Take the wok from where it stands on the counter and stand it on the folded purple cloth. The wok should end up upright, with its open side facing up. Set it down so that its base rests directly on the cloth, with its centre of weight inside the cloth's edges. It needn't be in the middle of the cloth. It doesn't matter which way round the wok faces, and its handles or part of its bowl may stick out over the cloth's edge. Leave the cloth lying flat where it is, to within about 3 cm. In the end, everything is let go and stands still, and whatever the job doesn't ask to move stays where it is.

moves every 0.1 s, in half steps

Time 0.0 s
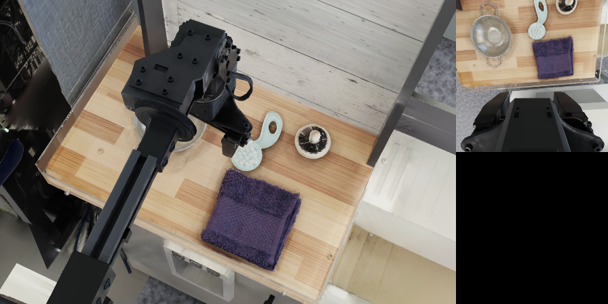C566 R495657326499600499414499551056

R499528512508508508481
R499554524513516513482
R499546516509514513489
R499548514509514513500
R499562522513518517500
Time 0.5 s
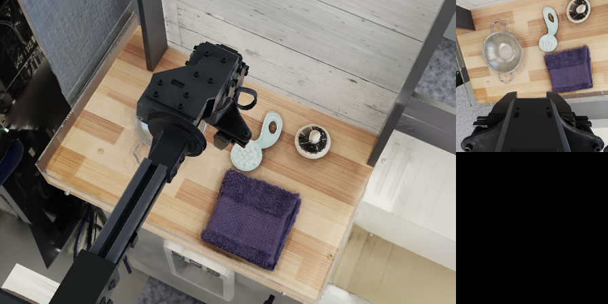C566 R494664330492599512420487558038

R497552512507514512500
R497552514507514512500
R495560522513518517500
R497552512507514514500
R495554510507514514500
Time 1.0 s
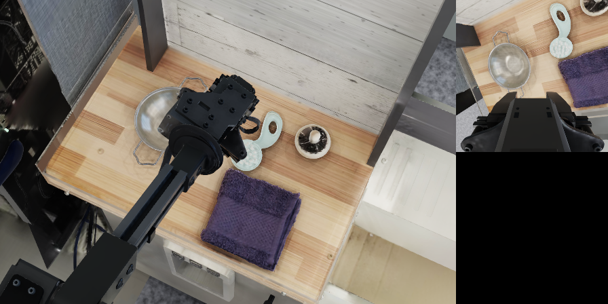C566 R493678336481595526434468568038

R493554518511514513500
R493554512507512512500
R494546508504504506500
R494538508
R492532508
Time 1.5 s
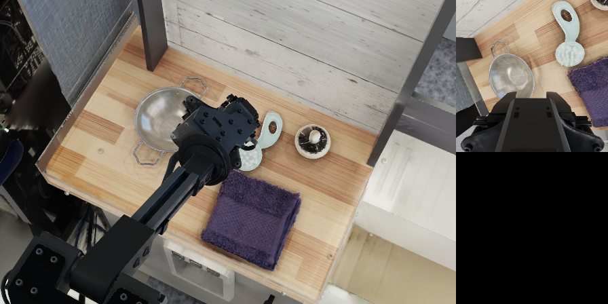C566 R493688339478591534442460571038

R492526506498498502500
R492522504
R492520504
R492520504
R492518504
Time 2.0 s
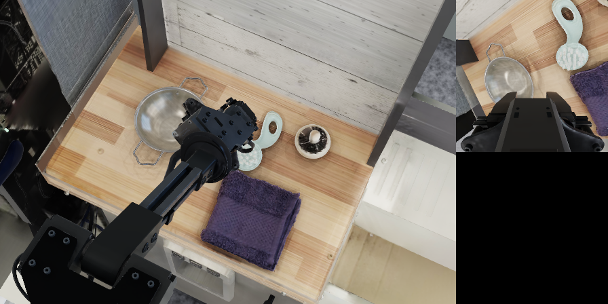C566 R492693341477591534443460572038

R492518504500496500500
R494512502
R494508500
R496504500
R496504500
R496504500
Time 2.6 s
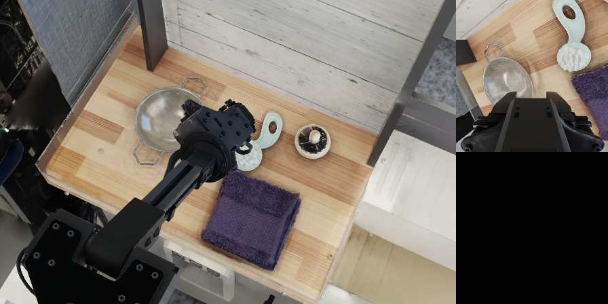C566 R491694341477591534444459572038

R496504500
hold
hold
hold
hold
R492522506
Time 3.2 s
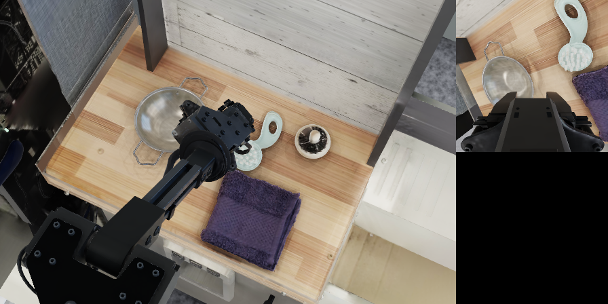C566 R491695342477591534442459571038

R485544511
R481552511
R483544509
R492528508
R494516504
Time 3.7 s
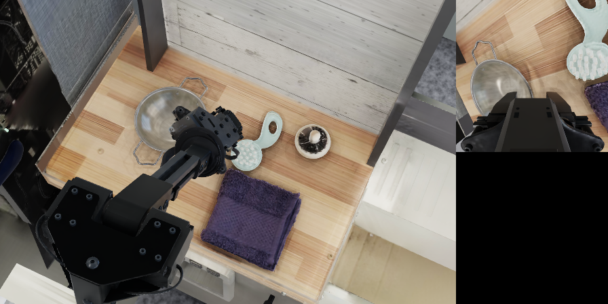C566 R488704344477591533442459571038

R498506502500500500462
R500500502502498500462
R500500500500500500476
R500502500500500500494
R502502500500500500494
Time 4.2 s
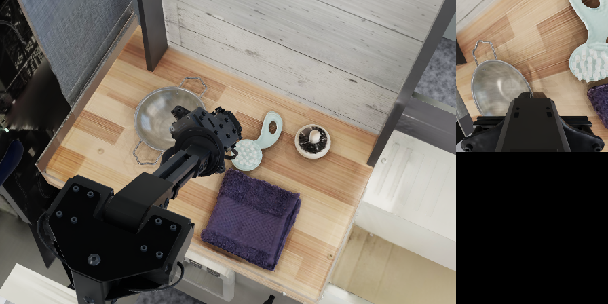C566 R487705345476591534442459570006

R502502498498500500494
R506482502504500504494
R510462509508500508494
R508428508512500509494
R508406504512500509494
R508424508512500503494
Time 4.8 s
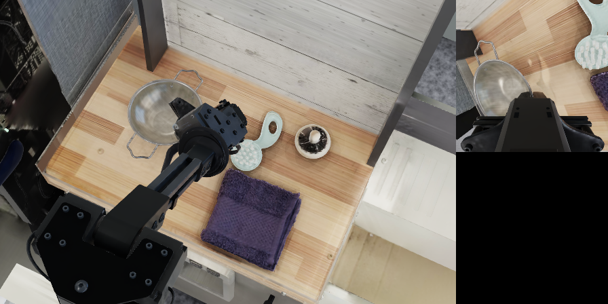C566 R487695344469588536445453569006

R508462508510502499494
R504488502
R502490502
R504490502
R504490502
R502494500
R500496500
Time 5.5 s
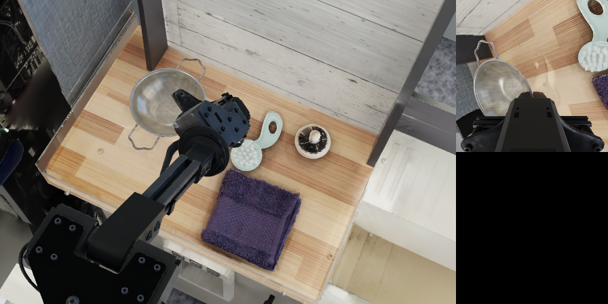C566 R487693345470587538445451568006

hold
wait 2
R519496477
R539494454
R549492453
R547498449498502500494
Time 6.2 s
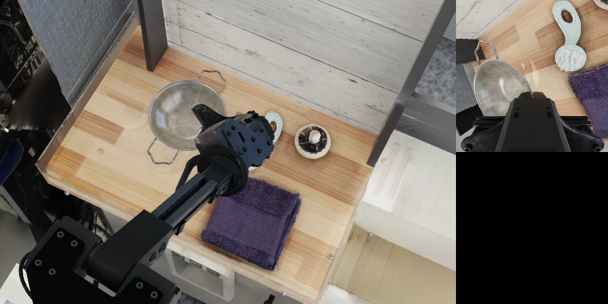C566 R495691338470587540445450568006

R547500447
R549500441
R552506439
R551508441498500498494
R549512441
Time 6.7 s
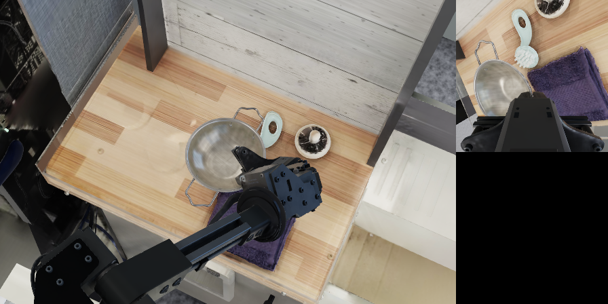C566 R507691325471587540445451568006

R545522444
R537530452
R530530462
R522528467
R511520479
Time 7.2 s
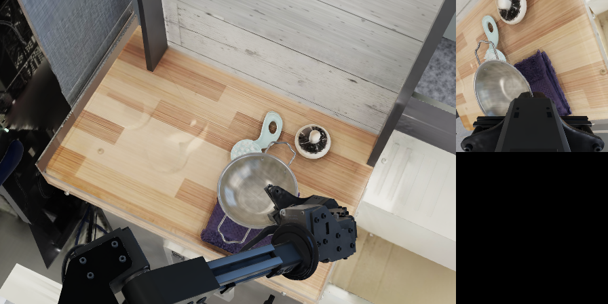C566 R516695315474588540444452568006

R505522488
R500526494
R500528494
R500526494
R500522496
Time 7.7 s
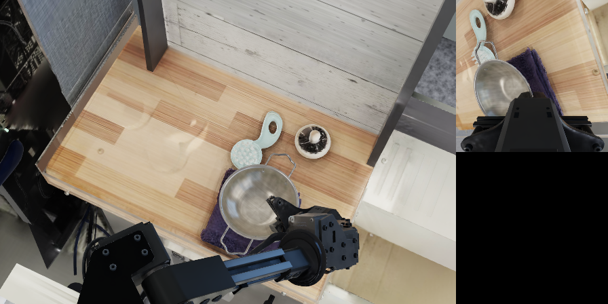C566 R517699313472588538443453567006

R502522496
R502522496
R500520496
R500514498
R498508500
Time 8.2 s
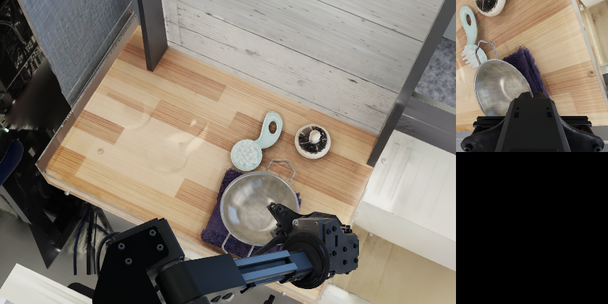C566 R517702313472589537443454567006

R500506502
R500506500
R500506500
R500506502
R500506500
R500504500
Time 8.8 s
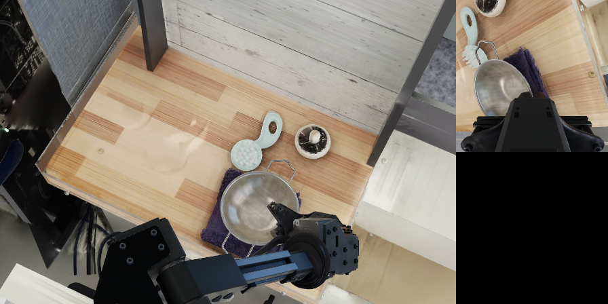C566 R517702313472588538443453567006

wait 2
R500500500498500500514
R502498498498500500510
R507478490498500500513
R513454483500500500505
R515418481500500500506
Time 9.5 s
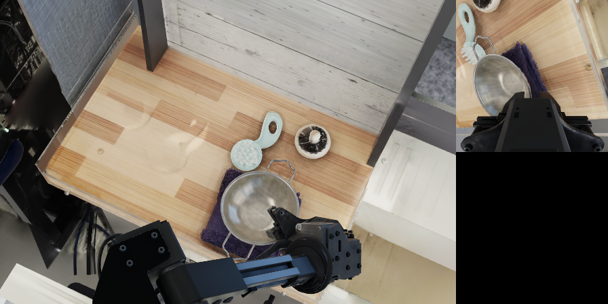C566 R517700311469588537446452569020

R517388483
R514418493
R508464496
R500490496
R498492496
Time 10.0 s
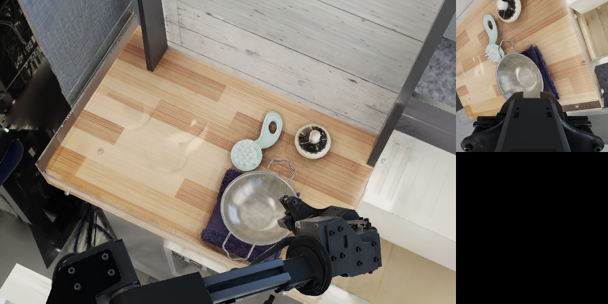C566 R519688310472588539444452568023

R498492496
R498492496
R498496496
R500496498
hold
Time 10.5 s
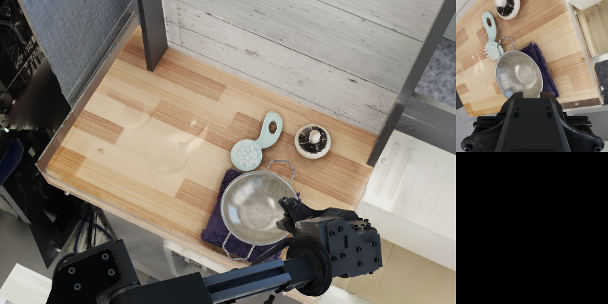C566 R519688309470588537445452568023

hold
hold
hold
hold
hold
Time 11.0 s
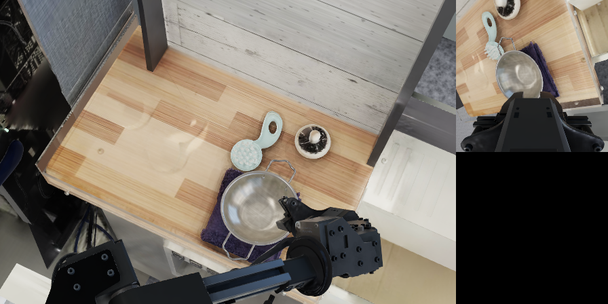C566 R519688309470588537445452568023

hold
hold
hold
hold
hold
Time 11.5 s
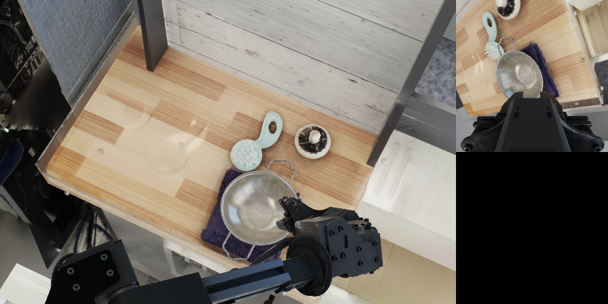C566 R519688309471588537445452568023

hold
hold
hold
hold
hold
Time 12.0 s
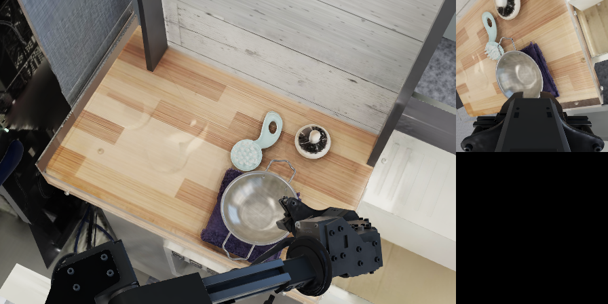C566 R519688309471588537445452568023

done
